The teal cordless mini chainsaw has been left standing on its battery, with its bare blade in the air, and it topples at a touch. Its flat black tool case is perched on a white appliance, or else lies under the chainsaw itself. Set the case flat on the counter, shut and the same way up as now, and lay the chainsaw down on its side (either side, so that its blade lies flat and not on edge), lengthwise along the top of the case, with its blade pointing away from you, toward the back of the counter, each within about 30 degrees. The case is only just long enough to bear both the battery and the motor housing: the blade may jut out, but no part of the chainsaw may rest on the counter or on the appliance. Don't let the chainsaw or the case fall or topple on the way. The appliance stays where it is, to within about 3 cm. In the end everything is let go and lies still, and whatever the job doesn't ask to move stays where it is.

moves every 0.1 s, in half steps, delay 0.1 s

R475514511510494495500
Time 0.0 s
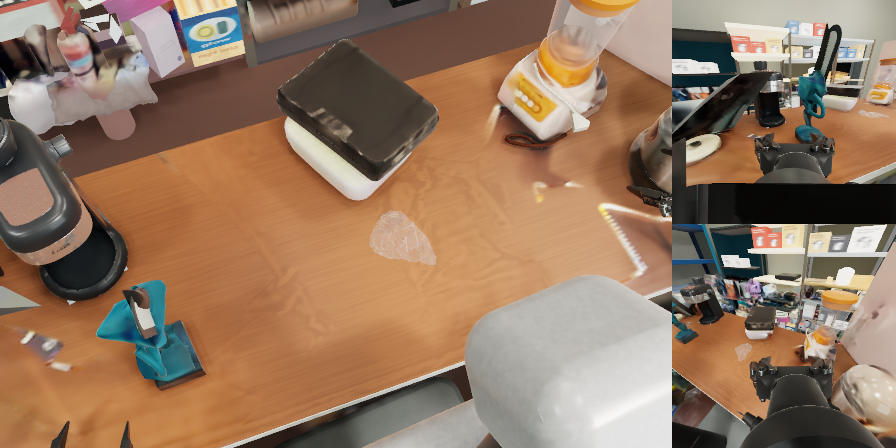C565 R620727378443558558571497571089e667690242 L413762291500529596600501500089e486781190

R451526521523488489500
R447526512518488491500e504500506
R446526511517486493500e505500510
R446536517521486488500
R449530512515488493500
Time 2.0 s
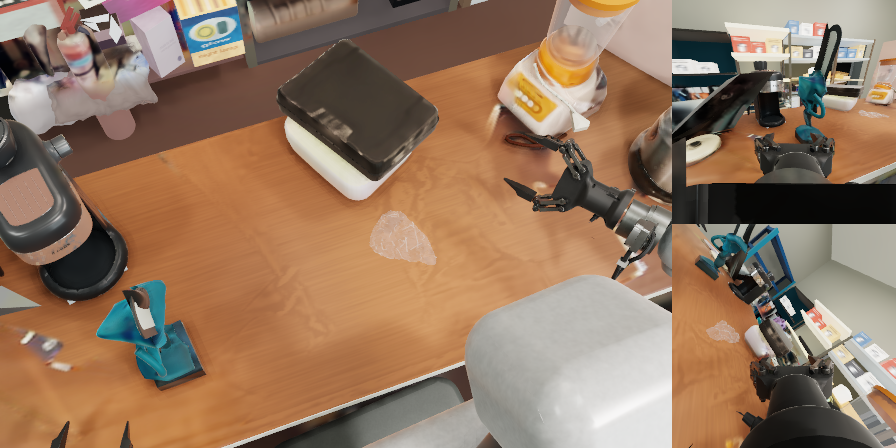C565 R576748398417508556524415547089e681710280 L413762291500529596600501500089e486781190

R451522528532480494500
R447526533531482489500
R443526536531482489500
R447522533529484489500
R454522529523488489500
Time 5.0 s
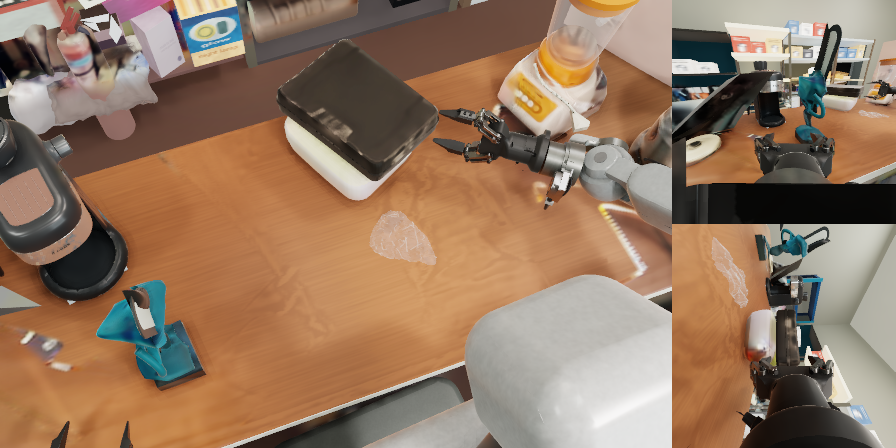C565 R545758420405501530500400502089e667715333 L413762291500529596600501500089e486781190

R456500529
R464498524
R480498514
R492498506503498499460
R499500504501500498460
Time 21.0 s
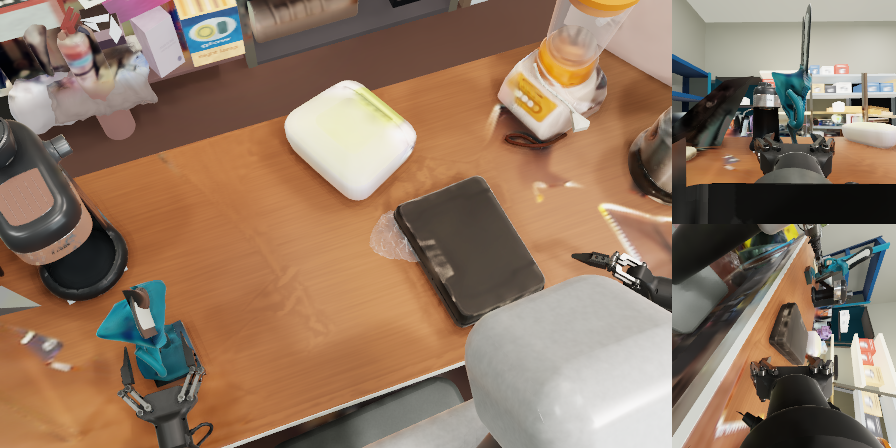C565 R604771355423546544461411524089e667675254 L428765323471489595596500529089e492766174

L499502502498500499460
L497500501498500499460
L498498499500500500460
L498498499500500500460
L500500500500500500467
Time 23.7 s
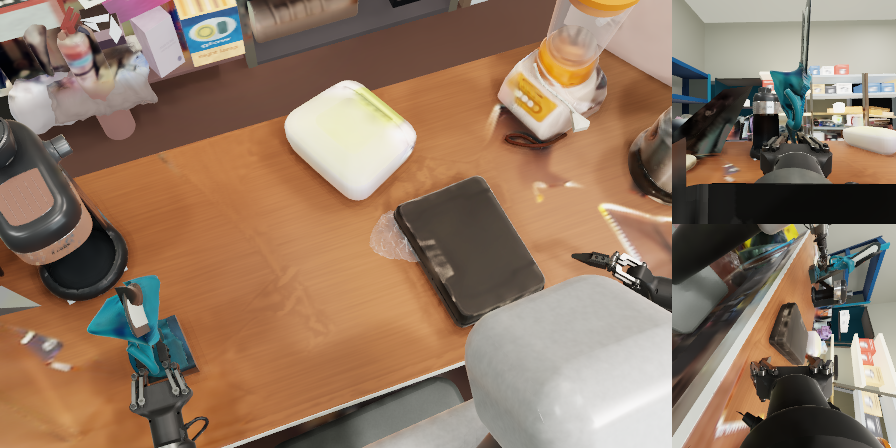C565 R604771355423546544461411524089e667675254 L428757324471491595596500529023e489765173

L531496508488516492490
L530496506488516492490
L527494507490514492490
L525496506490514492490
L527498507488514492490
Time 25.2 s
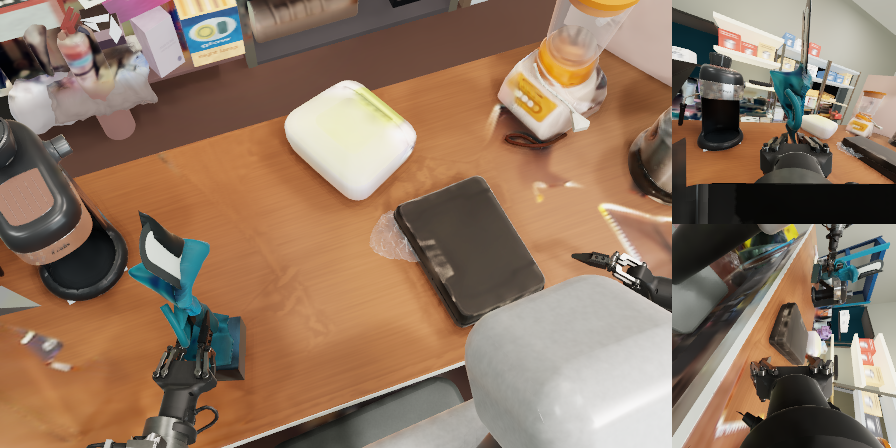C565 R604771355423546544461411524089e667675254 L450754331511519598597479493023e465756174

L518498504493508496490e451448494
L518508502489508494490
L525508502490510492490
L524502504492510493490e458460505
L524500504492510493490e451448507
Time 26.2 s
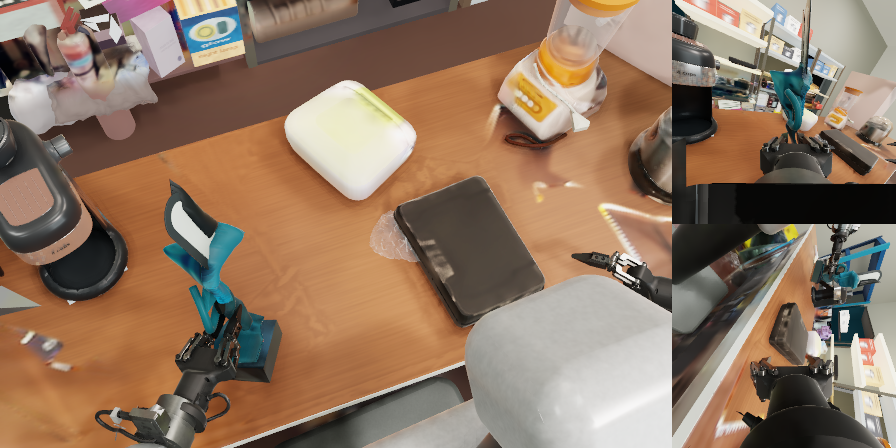C565 R604771355423546544461411524089e667675254 L463753333529528592592466481023e447742177

L523508501491508495490
L523508501492508493490
L513508500493504496490
L512508502495504496490e478468509
L518506502494504494490e473462512
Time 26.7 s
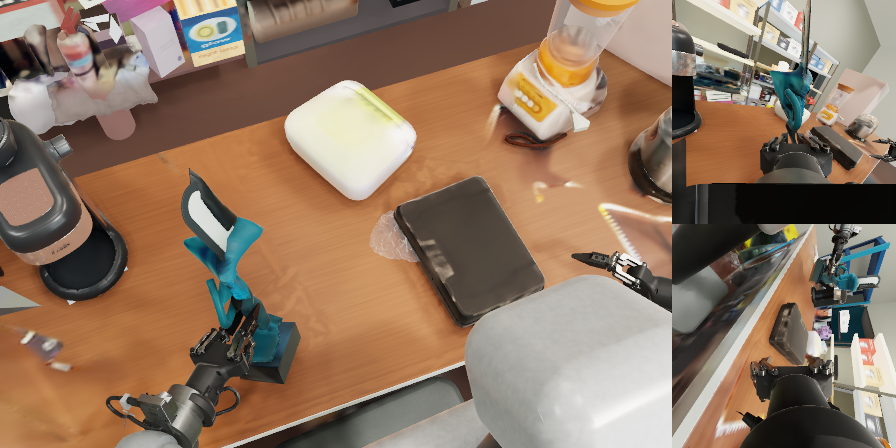C565 R604771355423546544461411524089e667675254 L470753334536531588589461477023e440734180

L523508501491506495490
L521508501491506495490
L523508501494506494490
L523508501494506494490
L523506501494506494490e476472519
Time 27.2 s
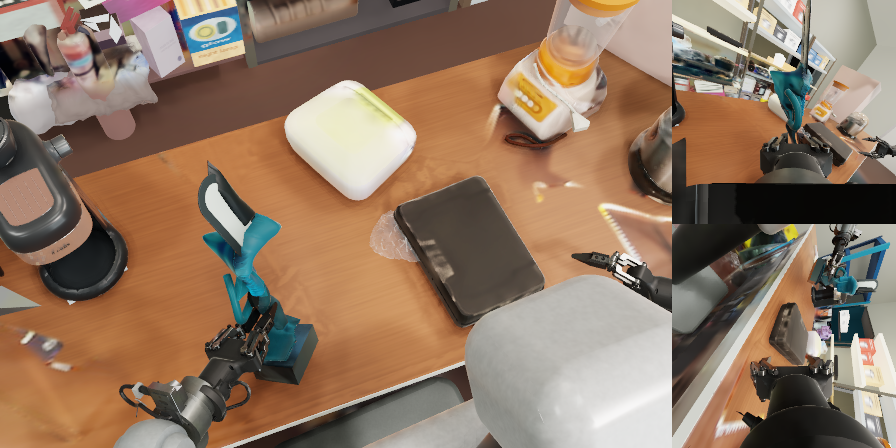C565 R604771355423546544461411524089e667675254 L477754334543533584585455475023e434729184

L518506502493504496490e477472518
L518506502493504496490
L522506503493506496490
L525508502494506494490
L523508501492506493490
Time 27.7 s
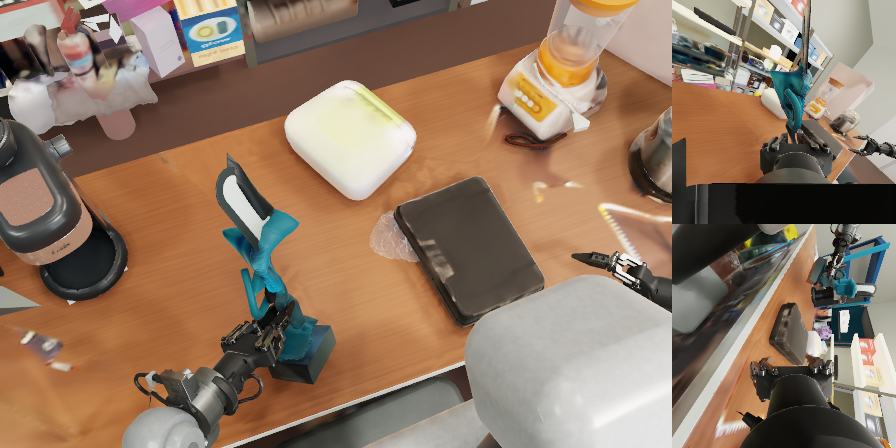C565 R604771355423546544461411524089e667675254 L484755335548535580582449473023e428724189

L522506503492506493490
L522506503493506496490
L520508505493504496490
L518506504494504494490
L520504505494504494490
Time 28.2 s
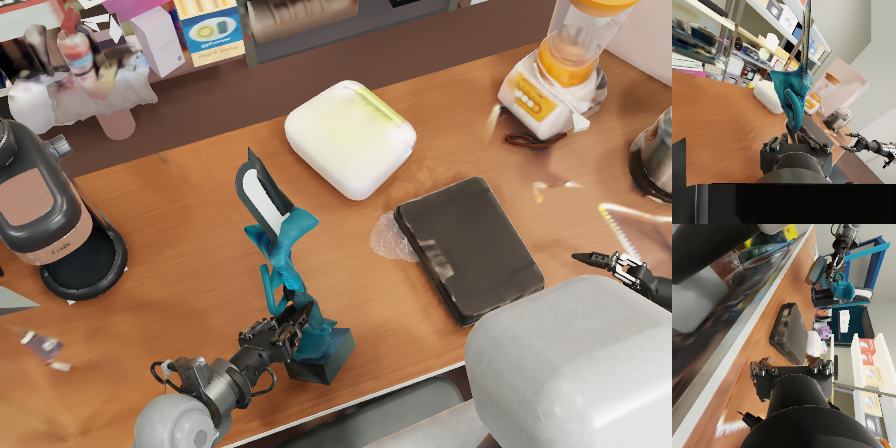C565 R604771355423546544461411524089e667675254 L492756336554537575578444472023e423721196

L519504506494504494490
L519504506496504494490
L518506508494504494490
L520506509492504493490
L521506507493506496490
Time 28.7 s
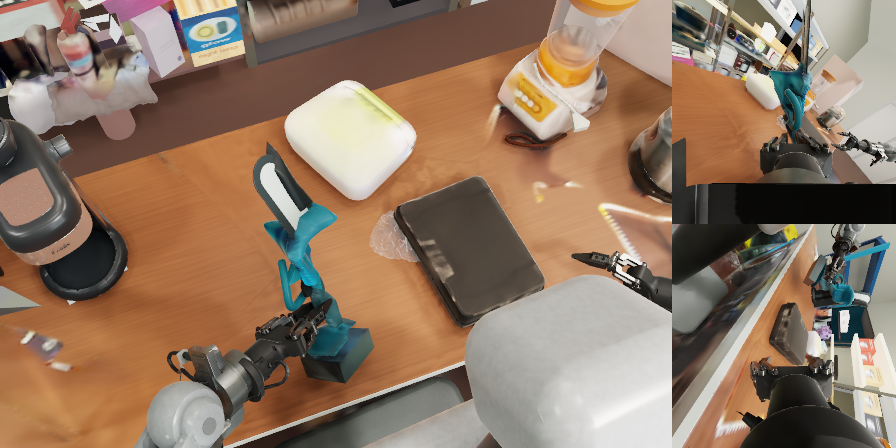C565 R604771355423546544461411524089e667675254 L499756337560538571573438471023e419718204

L519506506494506494490
L518506508494504494490
L518506508494502494490
L520508509494504494490
L520508509492504493490
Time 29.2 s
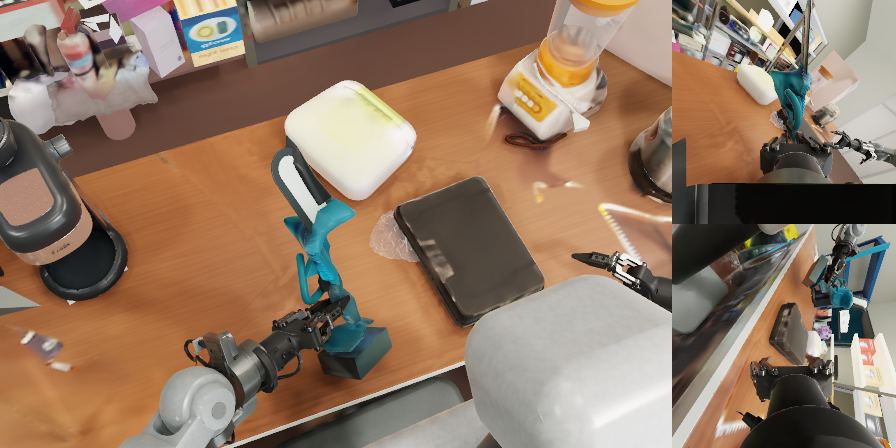C565 R604771355423546544461411524089e667675254 L506756338565538566568433471023e414713213

L520506511492504493490
L520506511494504494490
L520506511494504494490
L520506511494504494490
L520504511494504494490
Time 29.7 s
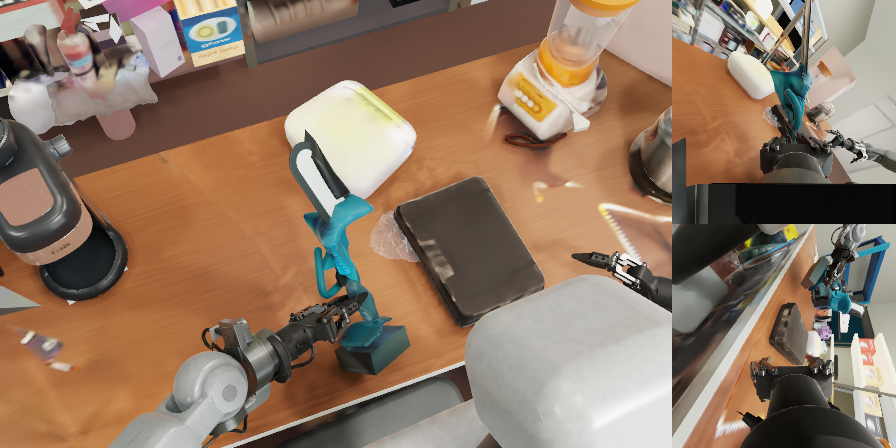C565 R604771355423546544461411524089e667675254 L514757340570537561563427472023e411710224

L520502511494502494490
L521502513494502492490e493500538
L520502515494504492490
L520502515494504494490
L520500515496502494490
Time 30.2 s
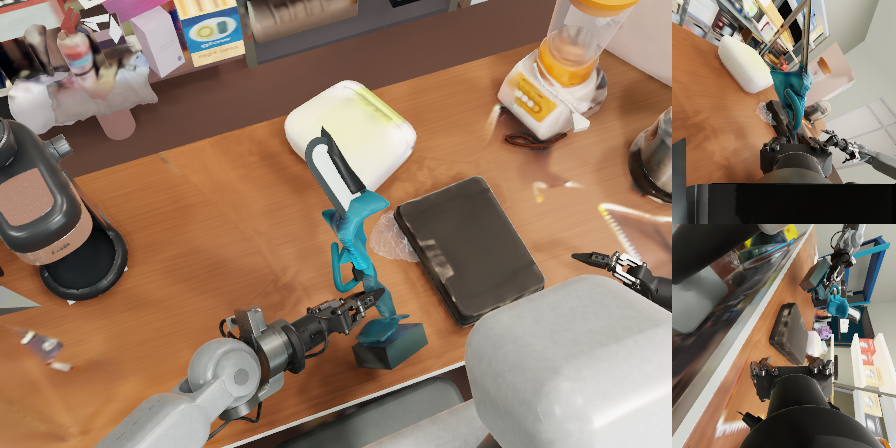C565 R604771355423546544461411524089e667675254 L521758342574536557557422475023e410708234

L520500515494502494490
L520502515494504492490
L520500515496504492490
L511500512
L511500512498502495490
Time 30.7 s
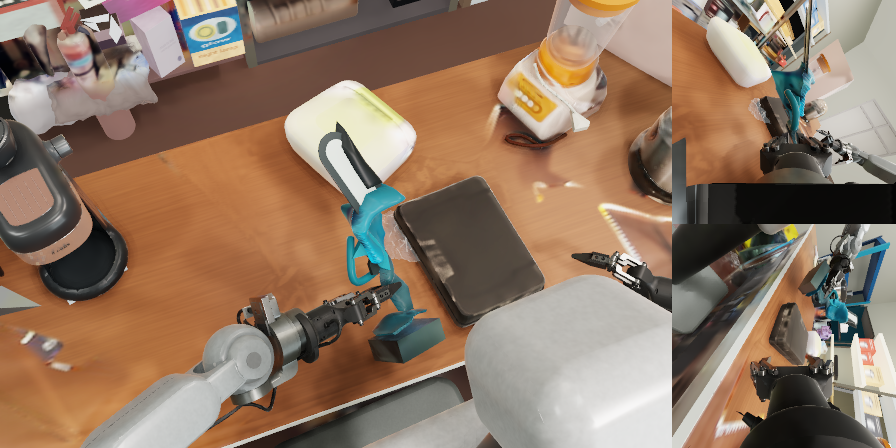C565 R604771355423546544461411524089e667675254 L527758344577535553552418477021e409706245

L516500516496502494490
L521498518494502492490
L523496520494502492490
L521498518494502492490
L521498518496502492490
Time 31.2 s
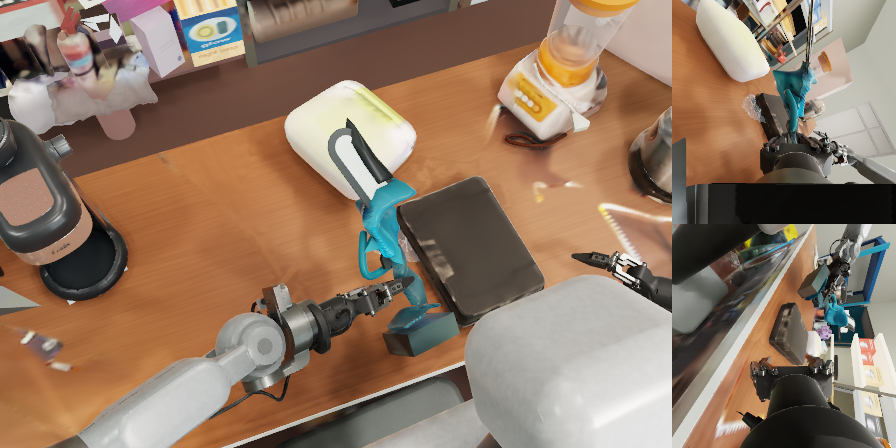C565 R604771355423546544461411524089e667675254 L533758346580533550548414481021e410706254

L521498518496502492490
L521496518496504492490
L523494518494504492490
L523496520494502492490
L523496518496502492490
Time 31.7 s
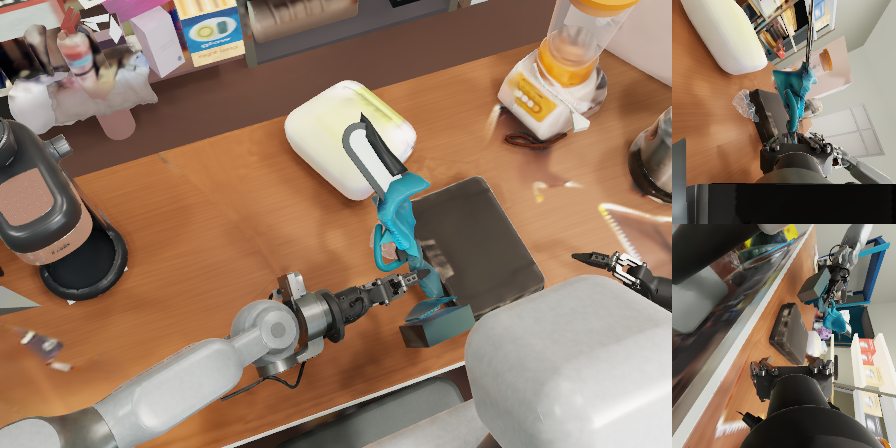C565 R604771355423546544461411524089e667675254 L540759349583531547542411484021e412706263

L521496520497502490490
L523494520495502490490
L523496520494502492490
L523494518496504492490
L521492518497502490490e509524524
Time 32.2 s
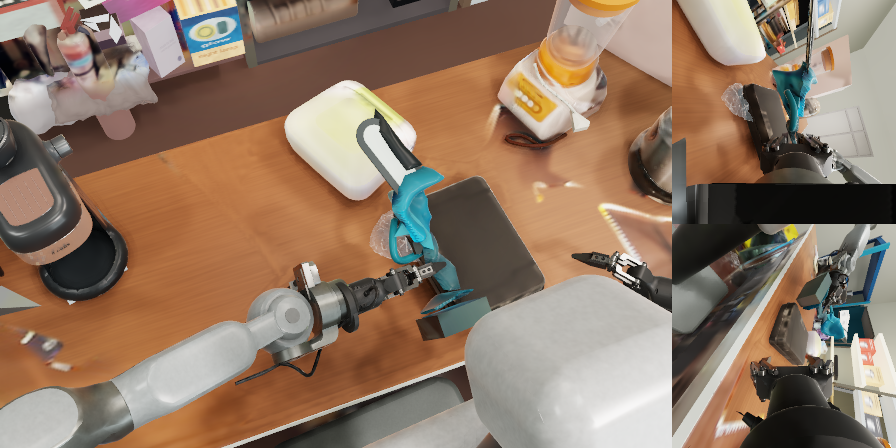C565 R604771355423546544461411524089e667675254 L547759353585528544536408488021e414708272

L521494520497502490490e507528522
L523496518494502492490
L523494518494504492490
L523494518496504492490
L523494520497502490490e511528523
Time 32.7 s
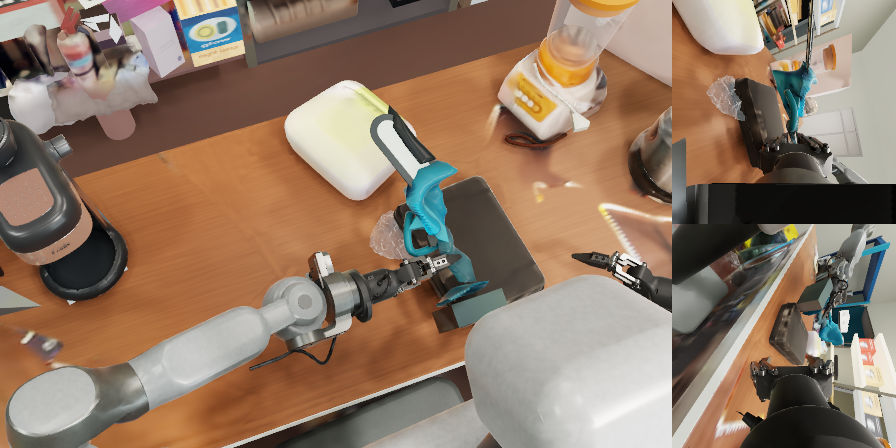C565 R604771355423546544461411524089e667675254 L553759356588525541531405492021e417712279

L525492519495502490490e511532523
L525492519495502490490
L523492518496504492490
L523494518495504490490
L523496518495502490490
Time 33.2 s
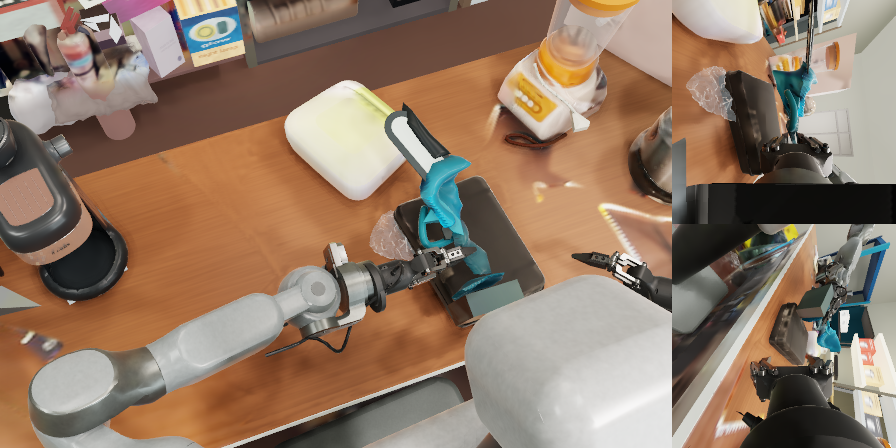C565 R604771355423546544461411524089e667675254 L560759359590521538525403497021e420717286

L523498518495502490490
L523496518497502490490
L521494518497502490490
L520494515496502492490
L516494514498502493490
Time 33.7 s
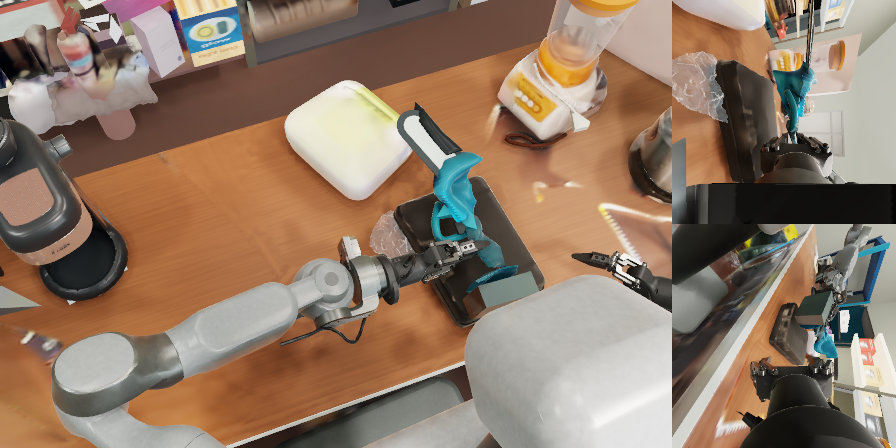C565 R604771355423546544461411524089e667675254 L566760362591518536519402501021e424720292

L514492513498504493490
L509498510498502493490
L503500510
L502504507
L502506505
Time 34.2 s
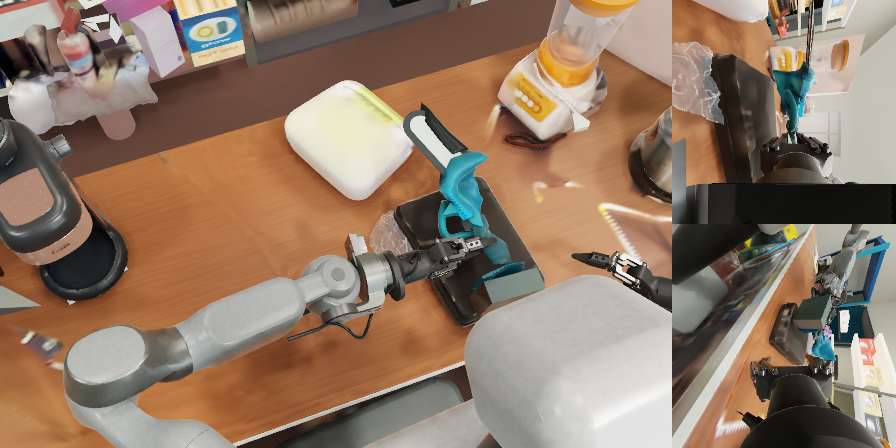C565 R604771355423546544461411524089e667675254 L569762363592516535516401503021e427723295

L501506504
L501504504
L501502504
L501502503
L501502504
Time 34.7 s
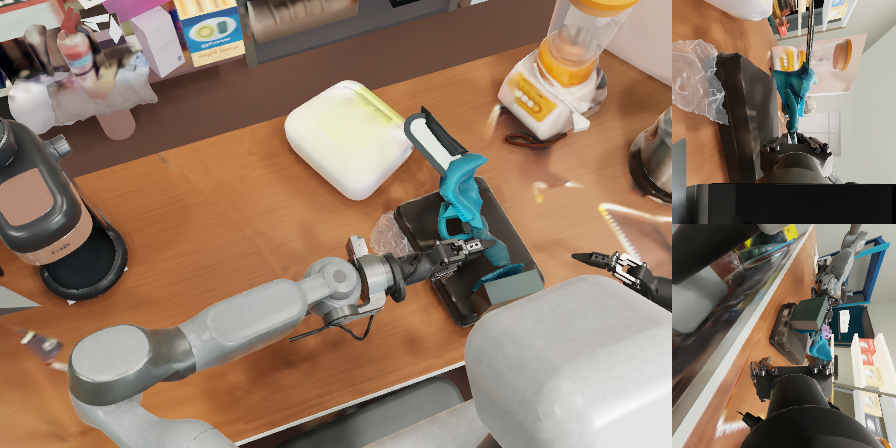C565 R604771355423546544461411524089e667675254 L569764364592516535516401503021e427724295

L499502504
L499504504
L499508504
L499510504e506496508
L499512502e506494508
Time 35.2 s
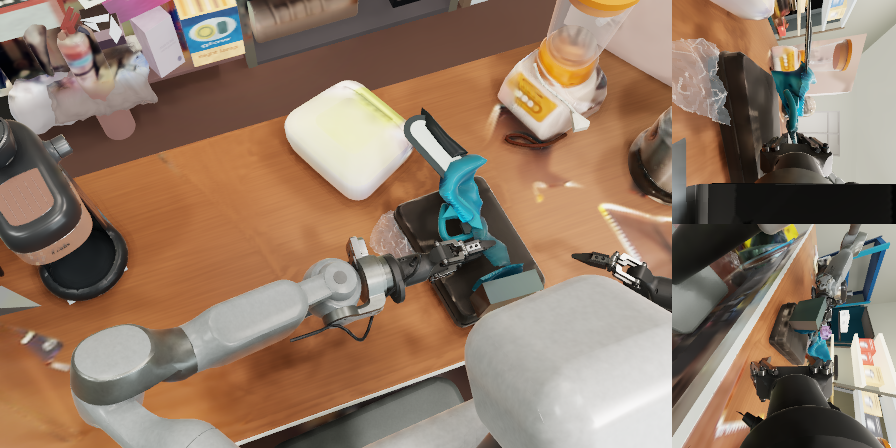C565 R604771355423546544461411524089e667675254 L569765364592515535515401502021e428725296

L499512502
L497510501
L497510501
L497510501
L497510501
L497510501
L497510501
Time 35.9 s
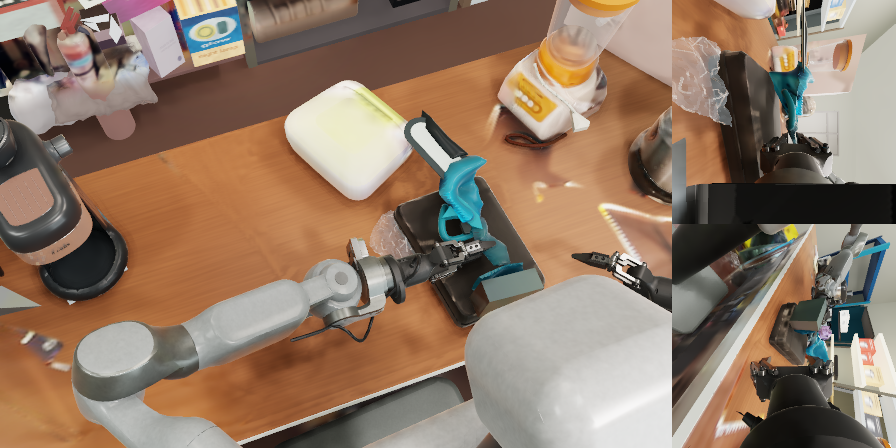C565 R604771355423546544461411524089e667675254 L569766364592514535515401502020e428724297

L497510501
L497508501
L497508501
L497508501
L497508501
L497508501
L497508501
L497508501
L497508501
L497508501
L497508501497500501528
L497508501497500501528
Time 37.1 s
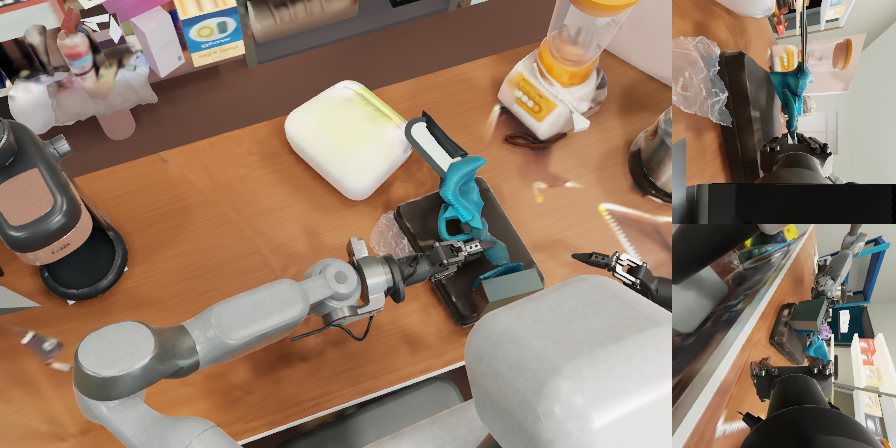C565 R604771355423546544461411524089e667675254 L569766364593514535514401502022e428724297

L497504501500500500523
L501494498501502498507
L501496498
hold
hold
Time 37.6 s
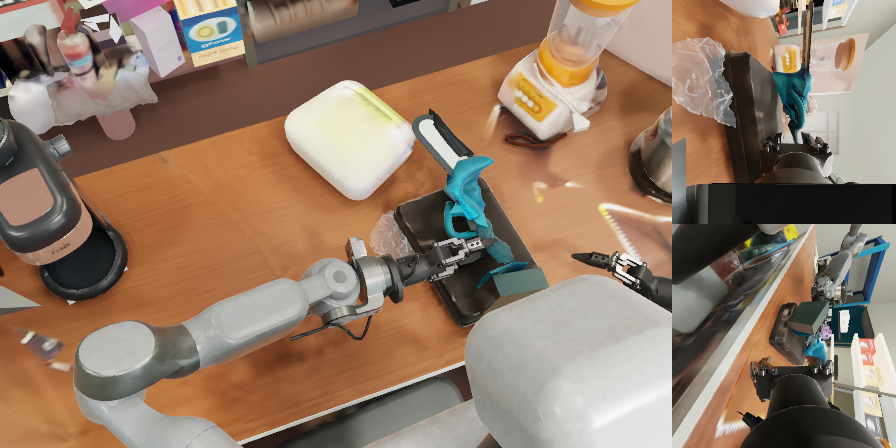C565 R604771355423546544461411524089e667675254 L569768364593515534515401503047e428725296

L489494496
L478494490
L472494488
L475496487
L475496487
